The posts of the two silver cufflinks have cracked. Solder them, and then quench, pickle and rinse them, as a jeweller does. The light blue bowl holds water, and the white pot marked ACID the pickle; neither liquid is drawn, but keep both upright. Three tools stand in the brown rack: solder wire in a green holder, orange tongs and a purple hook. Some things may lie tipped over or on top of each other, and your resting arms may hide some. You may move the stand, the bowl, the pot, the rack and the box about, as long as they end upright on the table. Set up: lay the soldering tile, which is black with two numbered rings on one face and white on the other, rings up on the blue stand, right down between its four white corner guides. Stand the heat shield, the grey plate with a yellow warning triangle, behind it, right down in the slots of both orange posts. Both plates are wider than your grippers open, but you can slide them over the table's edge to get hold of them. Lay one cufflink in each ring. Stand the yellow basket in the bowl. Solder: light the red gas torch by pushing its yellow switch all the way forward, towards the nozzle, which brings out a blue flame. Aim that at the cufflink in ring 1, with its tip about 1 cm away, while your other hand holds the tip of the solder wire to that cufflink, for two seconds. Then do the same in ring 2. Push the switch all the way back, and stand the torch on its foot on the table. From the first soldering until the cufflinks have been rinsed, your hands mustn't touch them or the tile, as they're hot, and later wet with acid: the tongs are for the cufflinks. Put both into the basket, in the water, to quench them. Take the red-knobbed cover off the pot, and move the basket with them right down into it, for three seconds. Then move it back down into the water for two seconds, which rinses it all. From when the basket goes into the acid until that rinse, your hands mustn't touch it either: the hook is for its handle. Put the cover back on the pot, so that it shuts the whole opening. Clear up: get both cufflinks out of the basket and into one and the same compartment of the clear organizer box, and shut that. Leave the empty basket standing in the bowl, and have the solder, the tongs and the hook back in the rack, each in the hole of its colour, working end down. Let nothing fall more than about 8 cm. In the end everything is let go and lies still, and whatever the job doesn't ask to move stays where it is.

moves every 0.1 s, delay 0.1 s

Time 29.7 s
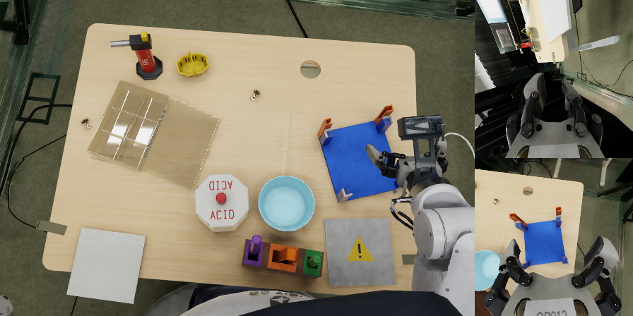C573 R586722334493559580600500509127e589717211 L400740254545540580479591466030e399642187

L532514499507493496500e531532470
L534514499507493496500e537534469
L519507501505495498500
L518507501505495498500
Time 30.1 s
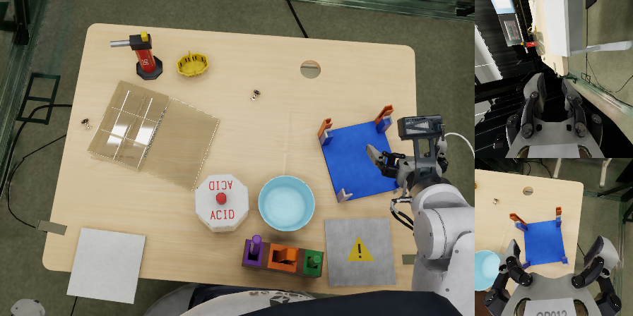C573 R586722334493559580600500509127e589717211 L412745254540530587486595473030e411654176

L526512499506494497500
L531515497506494496500e544533482
L519509499504496498500e538526487
L512506501504495499500
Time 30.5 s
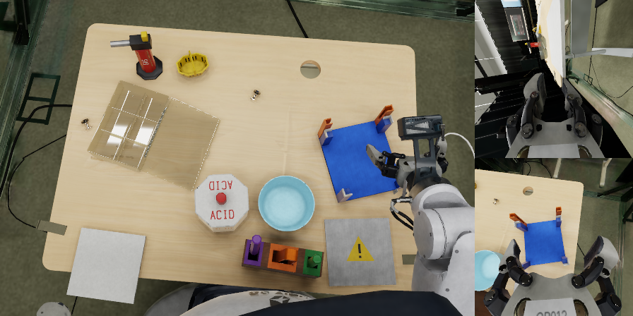C573 R586722334493559580600500509127e589717211 L423749253535522591491598480030e423663171

L512507500504496499500
L515508499503497498500
L510506500502497499500
L507504500502497499500e526514498
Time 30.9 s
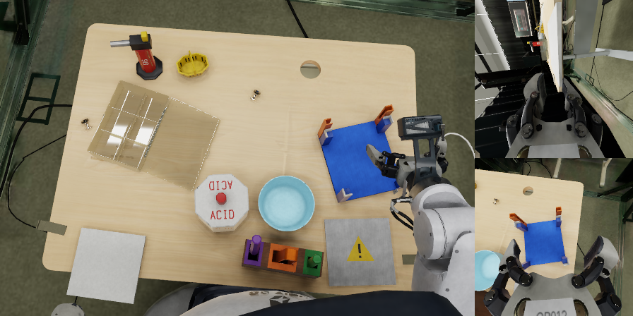C573 R586722334493559580600500509127e589717211 L429752253531517593494599484030e433670168

L506504499e526513499
L504504499502497500500
L504503499
L506504499501498499500
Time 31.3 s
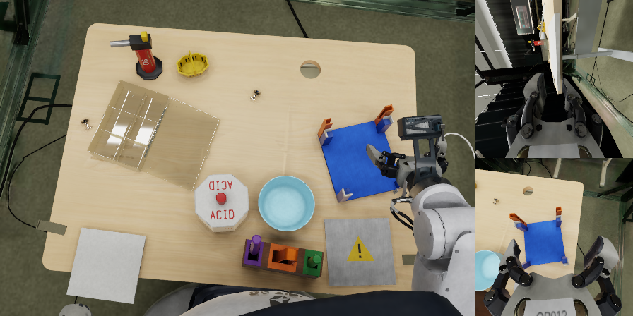C573 R586722334493559580600500509127e589717211 L431753253529514595495599487030e442675168

L506504499e522511502
L503503499e518508502
L498501500
hold
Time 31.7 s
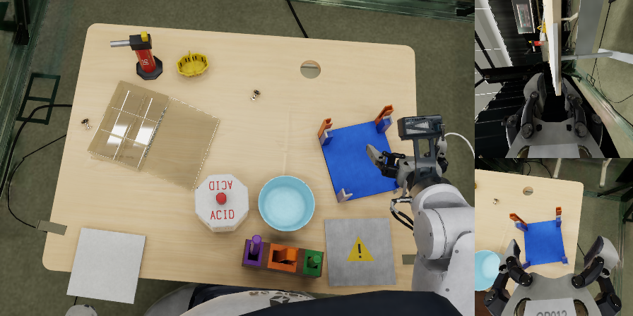C573 R586722334493559580600500509127e589717211 L434754253528512595496599488030e447677169

hold
hold
L502503507
L503503513
L504501516
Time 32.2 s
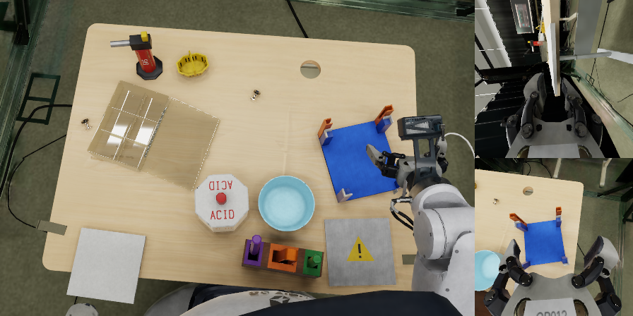C573 R586722334493559580600500509127e589717211 L434755254528513595496599487030e448678169

L503501512e516512506
L502501510e519512507
L499500509
L500500508
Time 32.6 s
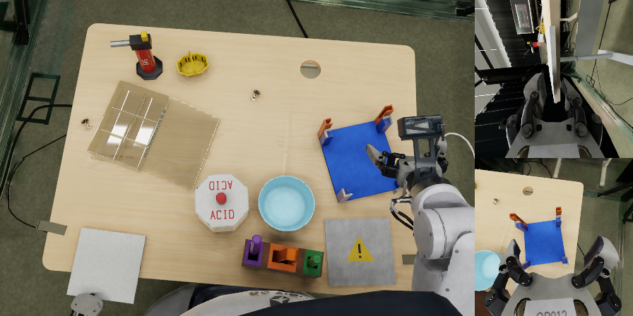C573 R586722334493559580600500509127e589717211 L436755259528513595496599487030e453682171

L502500507
L502500508e511508506
L501500506e513508506
L498499504
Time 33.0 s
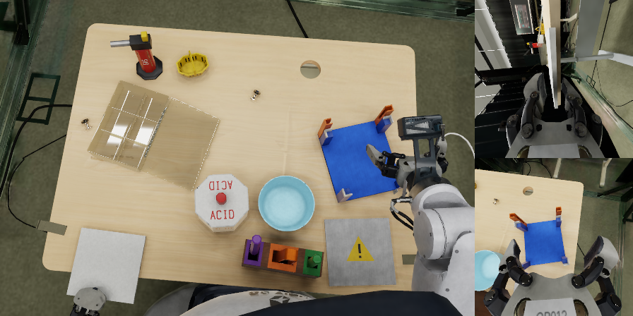C573 R586722334493559580600500509127e589717211 L437756262528513595496599487030e455683172

hold
L500500500501500500470
L501500500501500500469
L500501500500500500482
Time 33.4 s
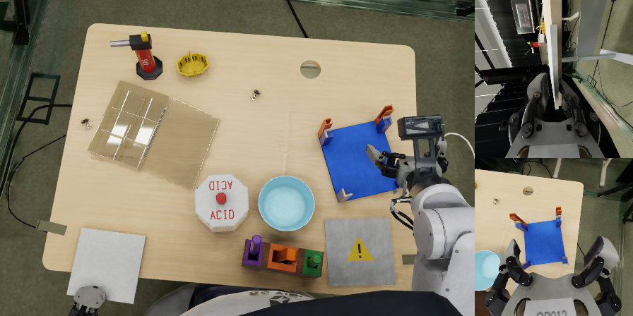C573 R586722334493559580600500509127e589717211 L436755262528512595496599489013e457685173

L500501500499500500492
L500501500499500500492
L500502499499500500492
L500502498
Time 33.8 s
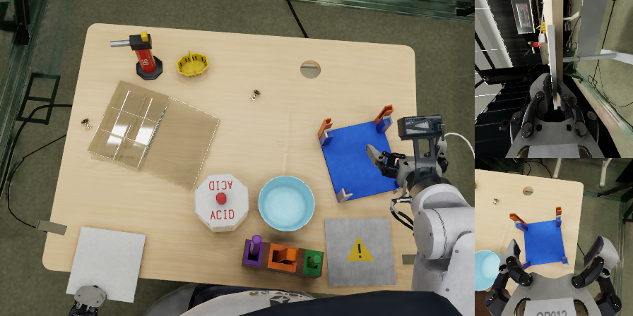C573 R586722334493559580600500509127e589717211 L436755263528512595496599489008e457684173

L500502498
L500502498
L500502498
L500502498
L500502498
L500502498
L500501498
L500501498
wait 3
R499499497504498496493 L500486500
R497498494508496492493 L499471502
R496501492507495492495 L499466503501500499492
R496502492506495493491 L495465510499499496493
